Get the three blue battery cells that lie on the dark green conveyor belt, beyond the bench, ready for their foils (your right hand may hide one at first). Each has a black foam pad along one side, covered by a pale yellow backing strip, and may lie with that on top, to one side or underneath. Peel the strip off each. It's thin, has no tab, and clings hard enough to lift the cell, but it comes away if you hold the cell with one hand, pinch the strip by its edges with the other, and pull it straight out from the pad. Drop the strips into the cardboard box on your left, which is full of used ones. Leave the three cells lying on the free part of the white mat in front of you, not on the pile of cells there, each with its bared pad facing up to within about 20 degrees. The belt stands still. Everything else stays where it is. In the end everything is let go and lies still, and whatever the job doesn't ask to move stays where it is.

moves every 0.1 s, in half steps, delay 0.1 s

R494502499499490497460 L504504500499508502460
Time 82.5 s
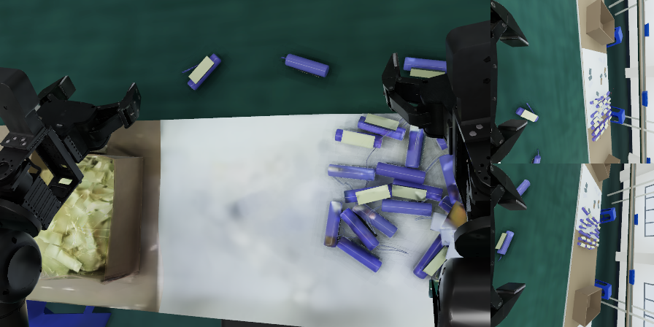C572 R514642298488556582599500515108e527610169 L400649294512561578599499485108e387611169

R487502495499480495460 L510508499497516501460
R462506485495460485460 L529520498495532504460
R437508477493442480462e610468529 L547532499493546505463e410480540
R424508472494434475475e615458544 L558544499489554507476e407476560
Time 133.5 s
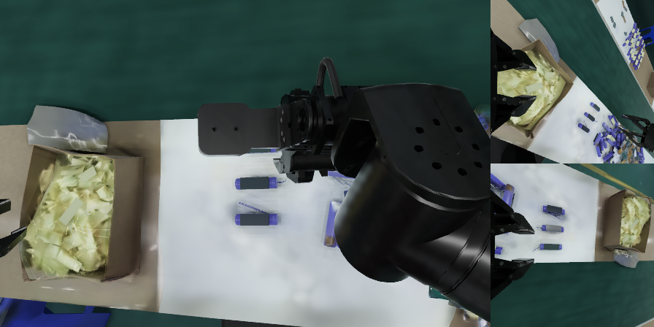C572 R465651269451587502496496600041e553590212 L370639241548578539564500423042e337559142

hold
hold
hold
hold
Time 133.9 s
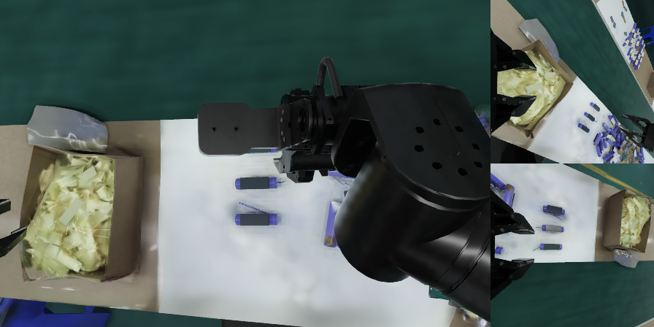C572 R465651269451587502496496600041e553590212 L370639241548578539564500423042e337559142

hold
hold
hold
hold
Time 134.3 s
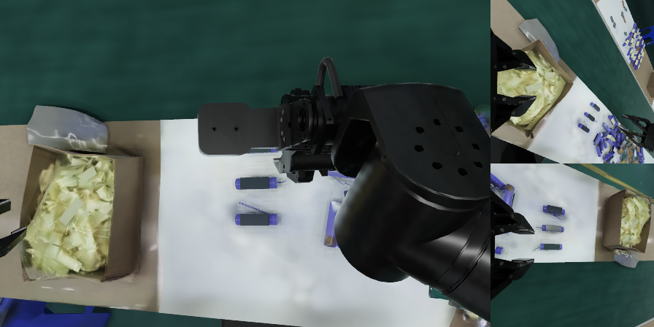C572 R465651269451587502496496600041e553590212 L370639241548578539564500423042e337559142

done
